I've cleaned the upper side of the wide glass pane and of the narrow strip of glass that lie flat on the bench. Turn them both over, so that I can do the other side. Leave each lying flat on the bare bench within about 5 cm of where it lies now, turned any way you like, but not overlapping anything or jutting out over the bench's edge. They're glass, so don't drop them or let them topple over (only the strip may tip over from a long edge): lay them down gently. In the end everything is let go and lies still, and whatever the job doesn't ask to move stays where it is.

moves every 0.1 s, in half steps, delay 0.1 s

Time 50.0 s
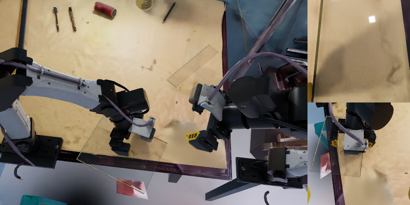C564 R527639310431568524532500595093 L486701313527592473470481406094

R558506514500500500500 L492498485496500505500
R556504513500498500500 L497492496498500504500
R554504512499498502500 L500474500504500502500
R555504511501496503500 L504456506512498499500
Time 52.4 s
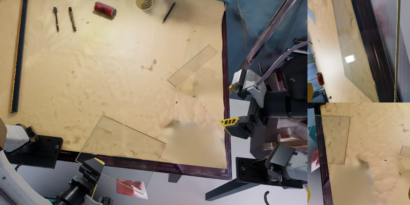C564 R547634317428564528536499593093 L461689283543557570469582453094

R504512497 L524502474519502460500
R504512497 L525500476511506463500
R501512498 L525498476507506468500
R501512498 L522498477508508473500
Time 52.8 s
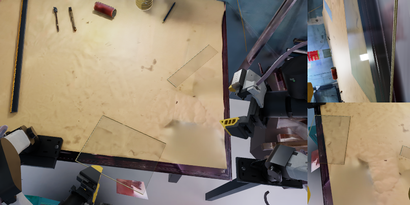C564 R547634317428564528536499593093 L461693282547540579478591466094

R501512498 L519500478509508477500
R504512497 L519500478508508479500
R504512497 L519500478508508479500
R502512496 L517500477505510480500
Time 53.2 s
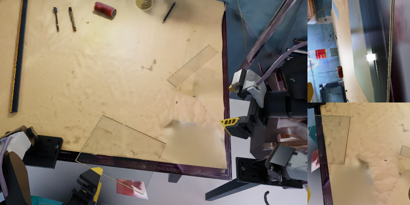C564 R547634317428564528536499593093 L461695282548532582481595474094

R501512498 L517496477501510480500
R501512498 L517490477499510484500
R501512498 L517488477498510486500
R504512497 L516488476497510488500
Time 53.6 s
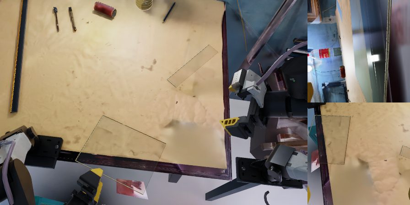C564 R547634317428564528536499593093 L462696282549528582484596476094

R504512497 L515490478497510488500
R502512496 L515490478499510488500
R501512498 L515490478499510488500
R501512498 L515490478498510490500
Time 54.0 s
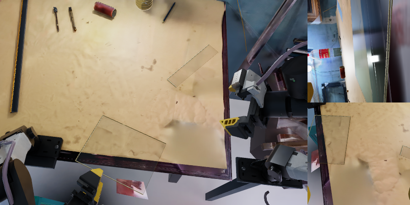C564 R547634317428564528536499593093 L462696282550528582485596476094

R502512496 L515490478498510490500
R504512497 L515488478498510490500
R504512497 L515488478498510490500
R501512498 L515488478498510490500
R501512498 L515488478498510490500
R501512498 L515488478498510490500
R504512497 L512490484498508490500
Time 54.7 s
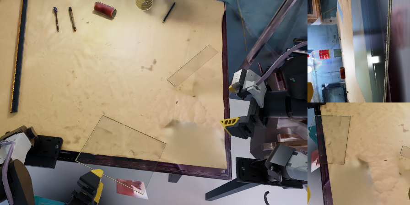C564 R547634317428564528536499593093 L462696281551528581486596476094

R504510497 L509494491499504493500
R502512496 L504496495
R501512498 L502498496
R503512499
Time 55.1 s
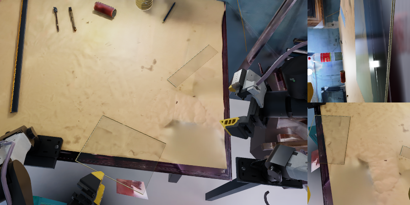C564 R547634317428564528536499593093 L464695280554527580488596476094

R504512497
R502512496
R501512498
R501512498
R502512496
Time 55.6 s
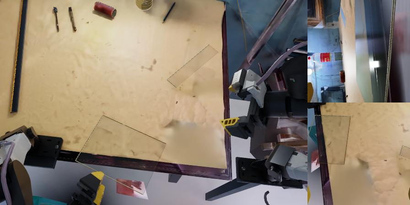C564 R547634317428564528536499593093 L464695280554527580488596476094

R504512497
R504512497
R501512498
R501512498 L513506515497500501500
R502512496 L523510531
R504512497 L529510547500500504500
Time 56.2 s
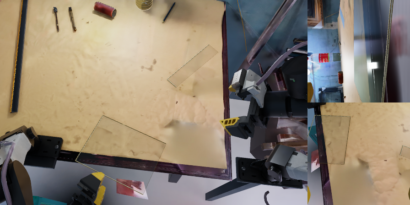C564 R547634317428564528536499593093 L465696279555527579490596473094

R502512496 L531502561503498508500
R501512498 L530492554503500508500
R501512498 L528484544503502508500
R502512496 L518482531504504506500
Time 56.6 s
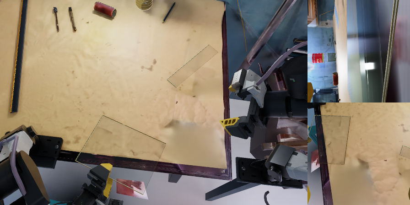C564 R547634317428564528536499593093 L469701287553530580490595471094

R504512497 L510478520504504506460
R504512497 L505474513502504505460
R501512498 L504466511501502503460
R501512498 L502462510500500500460
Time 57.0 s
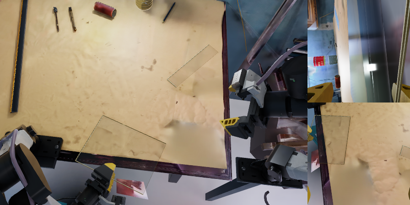C564 R547634317428564528536499593093 L471700289554530579487595473049

R502512496 L502460510500500500460
R502512496 L503458508498500499476
R502512496 L504458506497500496494
R501512498 L503466504
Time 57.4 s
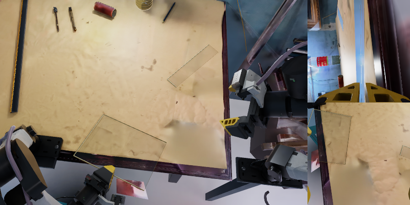C564 R547634317428564528536499593093 L471695289554529579487596474003

R501512498 L500476504
R502512496 L500482504
R504512497 L498484504
R504512497 L499486502
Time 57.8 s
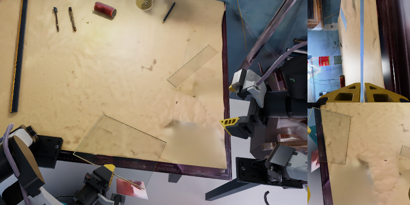C564 R547634317428564528536499593093 L471694290554528579488596474002

R501512498 L499486502
R501512498 L499486502
R502512496 L499486502
R502512496 L499486502
R504512497 L500488504
R501512498 L500490504
R501512498 L501494503
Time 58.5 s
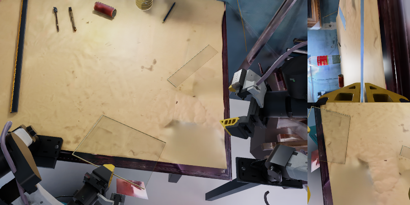C564 R547634317428564528536499593093 L471692290553530579487595472002

R502512496 L501496503
R504512497 L501496503
R502512496 L501496503
R501512498 L501496503
R501512498 L501496503
R502512496 L501496503
R502512496 L501496503
R504512497 L501496503
R501512498 L501496503
R501512498 L501496503
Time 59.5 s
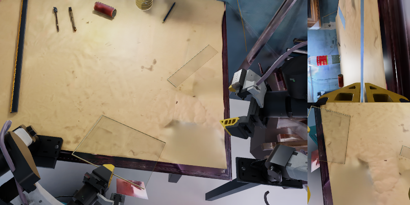C564 R547634317428564528536499593093 L471692289553531579487595472002

R502512496
R502512496
R502512496
R501512498
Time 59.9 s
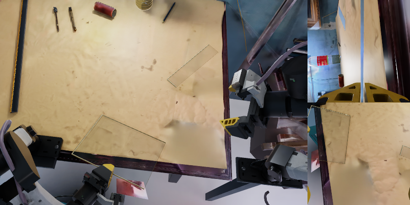C564 R547634317428564528536499593093 L471692290553531579486595472002

R501512498
R502512496
R504512497
R504512497
R501512498 L503458504495498497499
R501512498 L503416508489498495499
R502512496 L504392515479494492499
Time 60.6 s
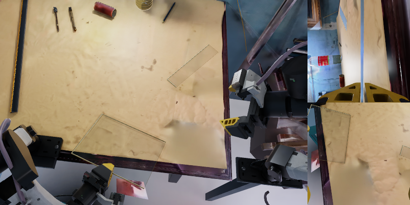C564 R547634317428564528536499593093 L471688290553531579487595471002

R502512496 L504394520471492491499
R504512497 L503408526464490492499
R501512498 L502414528459490494499
R501512498 L504418529457490493499
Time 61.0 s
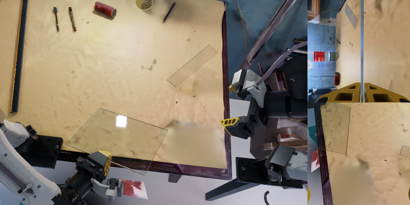C564 R547634317428564528536499593093 L471670295553539575498589455002

R501512498 L505420527457492493499
R504512497 L508424524455494492499
R504512497 L508426524453494491499
R501512498 L508428524453494491499
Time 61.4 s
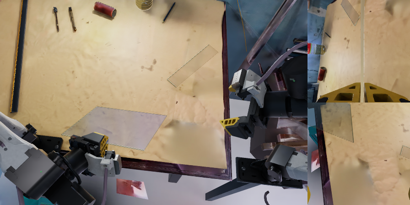C564 R547634317428564528536499593093 L470656302551552568508576435002

R501512498 L508432524452494490499
R501512498 L509438522450496489499
R501512498 L510440520448498488499
R501512498 L510446520449498487499
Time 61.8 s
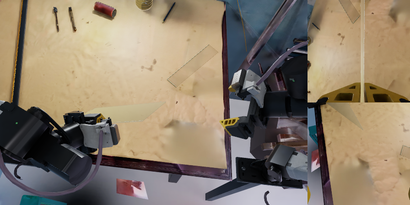C564 R547634317428564528535499593093 L470645310551564558519557420002

R501512498 L511450519449500487499
R501512498 L512458517447500486499
R501508498 L513460515446502483499
R500504500 L515466511445504480499
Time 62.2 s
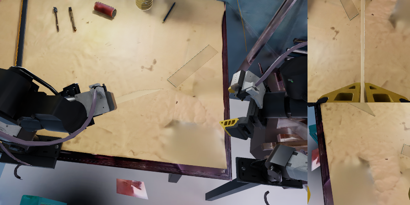C564 R547635317429565527535500594093 L469638319551572547531535412002

L515468510443504480499
L516476508442506477499
L519478507441508474499
L520486505441510474499
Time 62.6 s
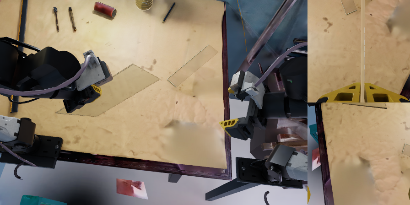C564 R547636317429565527535500594093 L467636327554577534542510410002

L519496502441512474499
L522510500441512474499
L523520498440514473499
L521526497440514472499
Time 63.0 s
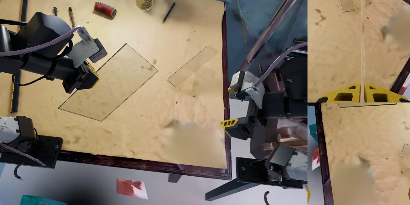C564 R547636317429565527535500594093 L465637336559578521550485415002

L523528498439514469499
L525534499439514469499
L527536500439512466499
L528544502439512466499
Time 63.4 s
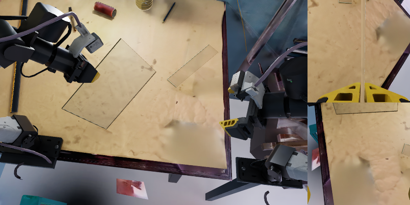C564 R547636317429565527535500594093 L463645343566575507553460425002

L526546501439512464499
L525548503438510462499
L523548502438508462499
L524522492452512466499
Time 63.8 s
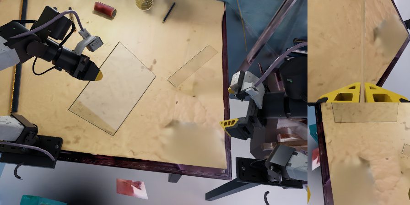C564 R547636317428565527535500594093 L463657349572569494553439441002

L524520492455510465499
L524524500455508461499
L521520497457508464499
L518530495452506466499
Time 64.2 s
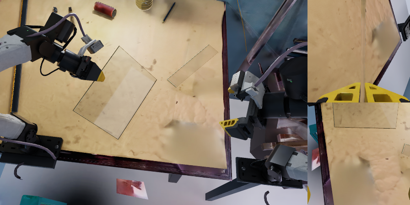C564 R547636317428565527535500594093 L462667353577562485551426455002

L520530501453504460499
L520520501458504462499
L517524493456504466499
L520518494460504463499
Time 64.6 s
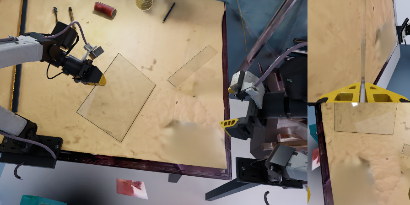C564 R547636317428565527535500594093 L462677355581555479548418469002

L519506493465504466499
L517506488468504469499
L518504486474504470499
L517500488475504473499
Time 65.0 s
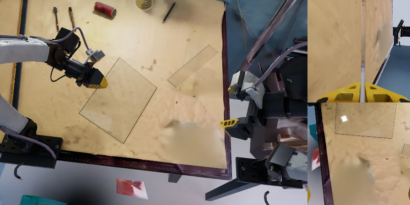C564 R547636317428565527535500594093 L462683357584549476544413477002

L514506485478504476499
L514508485482506478499
L512512484483506481499
L511508485484506483499
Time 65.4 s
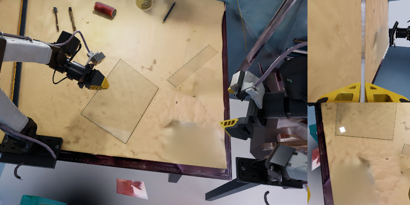C564 R547636317428565527535500594093 L463685357587544476539410480002

L510510485485506486499
L510514485485506489499
L510518485487506489499
L508522484487506489499
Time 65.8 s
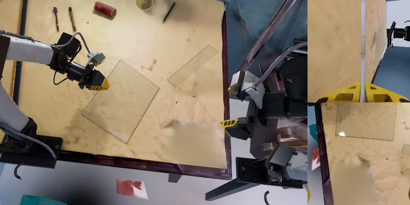C564 R547636317428565527535500594093 L463686358588541475537409481002

L506524483488506492499
L506520483487506494499
L506518483489506495499
L506518483489506495499
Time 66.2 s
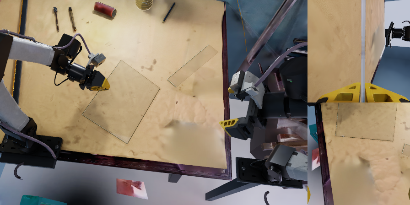C564 R547636317428565527535500594093 L463687358588539475535408482002

L506518483489506495499
L506518483489506495499
L506518483491506496499
L506516483491506496499
L504516482491506496499
L503520484492506498514
L503524484493506501508
L503524484494506504508
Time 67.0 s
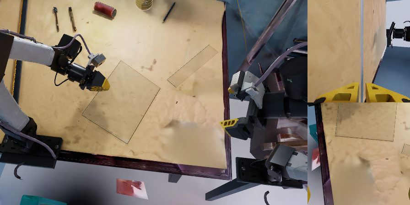C564 R547636317428565527535500594093 L463689358588541475538409481008

L509516482495506502500
L511512481495506502508
L512512479495508502506
L516508481496506503508
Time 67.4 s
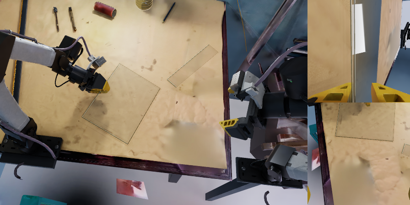C564 R547636317428565527535500594093 L462693358583550477546414478017

L516506481498506504506
L518504482498506504509
L519500484500506504506
L520500485502506505508
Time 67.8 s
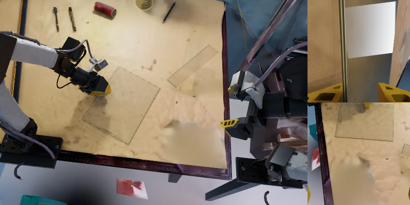C564 R547636317428565527535500594093 L461697357577560479555420475028

L521498484501504507506
L523498484503504508508
L523498484503504508506
L523500484504504511508
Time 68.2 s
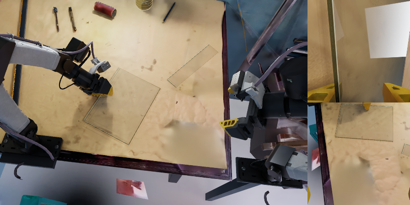C564 R547636317428565527535500594093 L462699357570569482563429469038

L521504484503504512506
L519502487499504506500
L517504488495502502500
L515502487492502498500
